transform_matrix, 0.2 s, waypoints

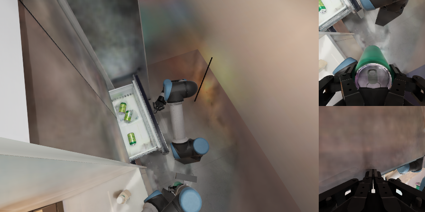R 444 -426 214, 2 100 0, -100 2 1, 1. L 61 52 655, 0 -1 -100, -96 -26 0, 59. Camera 200 10 1546, 16 -35 -92, -91 -42 0
right matrix: -0.006 -1.000 0.020 0.444 0.005 0.020 1.000 -0.426 -1.000 0.006 0.005 0.214; gripper: 0.001
left matrix: 0.263 -0.965 -0.001 0.061 -0.965 -0.263 -0.007 0.052 0.006 0.003 -1.000 0.655; gripper: 0.059

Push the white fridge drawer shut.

right matrix: -0.004 -1.000 0.021 0.462 0.003 0.021 1.000 -0.406 -1.000 0.005 0.003 0.215; gripper: 0.000
left matrix: 0.252 -0.968 -0.001 0.050 -0.968 -0.252 -0.005 0.046 0.005 0.002 -1.000 0.654; gripper: 0.019
